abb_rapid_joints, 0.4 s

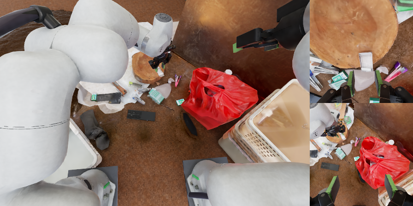R joints -2 -63 -8 -161 -2 126 -7, 352 -289 570, 48 3 -88, 3 -100 -2, 88. L joints -12 59 -19 -85 22 140 -62, 619 -93 116, 0 -2 -100, 39 -92 2, 42. Camera 69 15 883, 38 -7 -92, -8 -100 5
T_ROB_R: MoveAbsJ [-2.0,-62.6,-8.3,-161.0,-2.5,126.3,-6.9], vmax, fine, tool0;
T_ROB_R: g_MoveTo 87.6;
T_ROB_L: MoveAbsJ [-12.5,58.5,-18.7,-84.6,22.4,139.6,-61.7], vmax, fine, tool0;
T_ROB_L: g_MoveTo 42.3;

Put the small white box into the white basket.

T_ROB_L: MoveAbsJ [-14.5,64.2,-16.7,-80.8,22.3,143.1,-64.2], vmax, fine, tool0;
T_ROB_L: g_MoveTo 42.6;
